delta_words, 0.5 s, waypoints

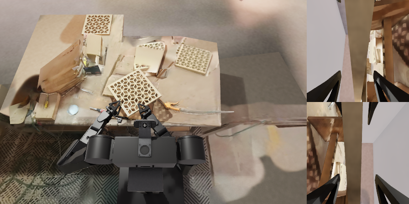R -104 1158 560, -64 0 77, 0 -100 0, 59. L -244 1161 584, 65 -1 76, 1 100 0, 54. Camera 1359, -1 89 46, 100 1 0

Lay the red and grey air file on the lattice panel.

R right 97 down 3 near 87 cw 5 open 1 L left 86 down 27 near 30 tipnear 21 cw 2 tipleft 4 open 2
